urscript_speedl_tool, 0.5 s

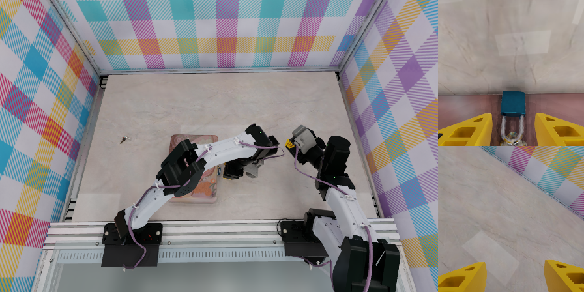R 256 759 419, -39 38 84, 75 -39 52, 44. L 16 860 344, -41 91 7, -11 3 -99, 33. Camera 913, -1 89 45, 100 1 0

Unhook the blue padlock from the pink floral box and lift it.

speedl(in_tool([0.000, -0.001, 0.000, 0.00, 0.00, 0.00]), a=5) # right
rq_move(133) # right
speedl(in_tool([0.001, 0.002, 0.025, -0.01, -0.02, 0.02]), a=5) # left
rq_move(166) # left
